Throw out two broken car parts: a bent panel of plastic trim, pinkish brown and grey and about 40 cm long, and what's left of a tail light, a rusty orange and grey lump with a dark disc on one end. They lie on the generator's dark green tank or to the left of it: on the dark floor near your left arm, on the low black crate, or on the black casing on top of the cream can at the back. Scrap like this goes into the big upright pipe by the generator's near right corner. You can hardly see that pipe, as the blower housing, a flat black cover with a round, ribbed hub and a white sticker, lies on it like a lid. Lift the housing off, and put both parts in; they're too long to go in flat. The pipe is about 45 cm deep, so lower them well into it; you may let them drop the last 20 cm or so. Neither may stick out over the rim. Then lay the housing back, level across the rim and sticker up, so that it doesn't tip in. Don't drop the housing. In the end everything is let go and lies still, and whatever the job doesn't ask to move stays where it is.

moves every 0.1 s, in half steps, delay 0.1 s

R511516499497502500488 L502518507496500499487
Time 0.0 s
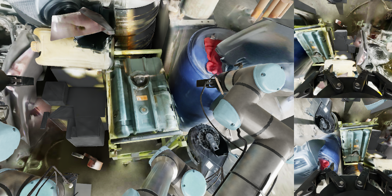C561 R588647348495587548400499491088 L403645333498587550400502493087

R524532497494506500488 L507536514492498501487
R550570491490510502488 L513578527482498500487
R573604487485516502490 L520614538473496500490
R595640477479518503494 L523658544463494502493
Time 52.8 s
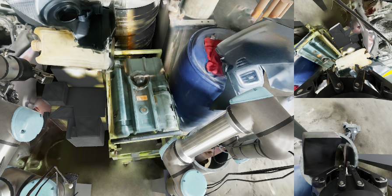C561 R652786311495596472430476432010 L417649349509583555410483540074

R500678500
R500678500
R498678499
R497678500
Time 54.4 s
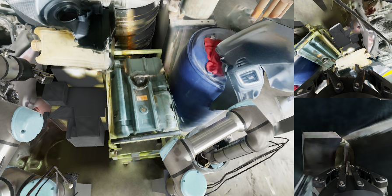C561 R652847310495596472430477432013 L417649349509583555410483540074

R500502500500500500528
R498502499500500500514
hold
hold
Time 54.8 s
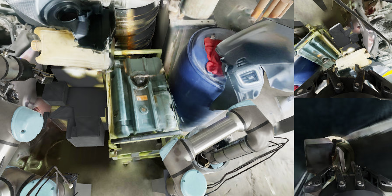C561 R652847311495596472430477432045 L417649349509583555410483540074

hold
hold
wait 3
R497484503
R499470507
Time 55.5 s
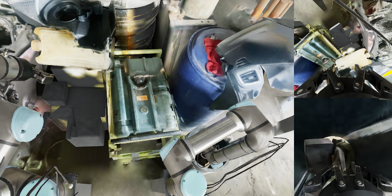C561 R652847311495596473430477432045 L417649349509583555410483540074

R502436515
R509406524
R508368521
R507340517
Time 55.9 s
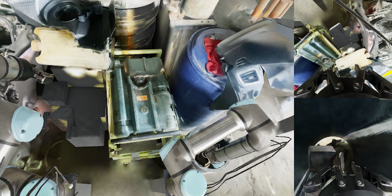C561 R652842312495596472430476432045 L417649349509583555410483540074

R506316511
R505300507
R503306505
R502316504
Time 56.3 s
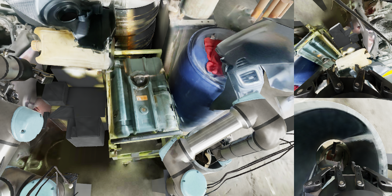C561 R652821313495596472430476432045 L417649349509583555410483540074

R502350504
R503378503
R503418503
R503448503
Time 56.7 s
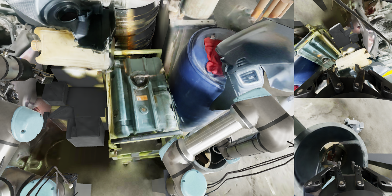C561 R652804313495596472430476432045 L417649349509583555410483540074

R503470503
R503484503
R503492503
R503498503
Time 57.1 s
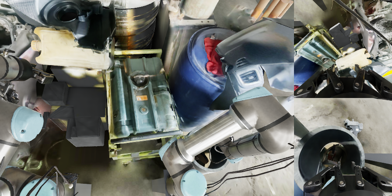C561 R652797313495596472430477432045 L417649349509583555410483540074

hold
R502504501
R502504501
R502504501
R502504501
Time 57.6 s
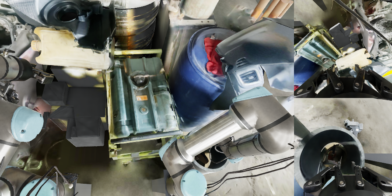C561 R652796313495596472430477432045 L417649349509583555410483540074

R500504500
R500504500
hold
hold
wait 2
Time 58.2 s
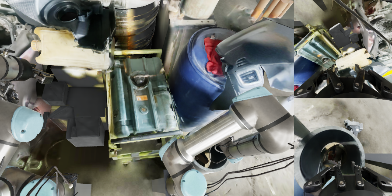C561 R653797313495596472430477432045 L417649349509583555410483540074

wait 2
R509494484502504501531
R520490467502508501531
R542480425504516501531
R559472390506522502531
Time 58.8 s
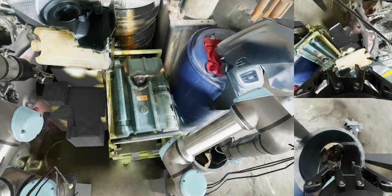C561 R654797312495596473429477433049 L417649349509583555410483540074

R570470346507530504522
R577470315509536505508
R571482288511538509500
R563494273512538511500
